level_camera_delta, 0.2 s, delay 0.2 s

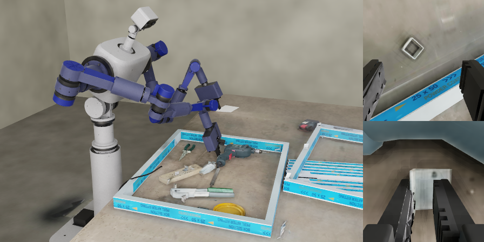R 193 850 1830, 35 94 5, -30 17 -94, 10. L 199 693 2123, 43 90 -1, 69 -34 -63, 40. Base. Camera 871, 0 34 94, 100 0 0

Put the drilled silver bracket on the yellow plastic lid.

R478447493500506502490 L500500500500500500499 B500500500
